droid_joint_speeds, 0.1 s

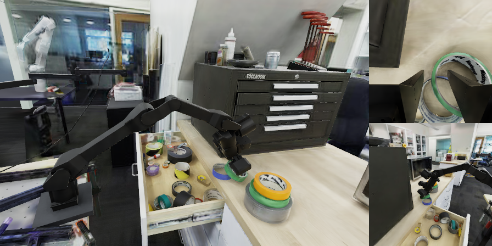R joints -10 147 126 -41 -15 3, 597 -56 45, 47 19 -86, -9 -96 -26, 40. Camera 96 -539 459, 45 82 -35, 88 -46 5

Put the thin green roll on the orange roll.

[0.01, 0.00, 0.00, 0.00, 0.01, 0.02, 1.00]
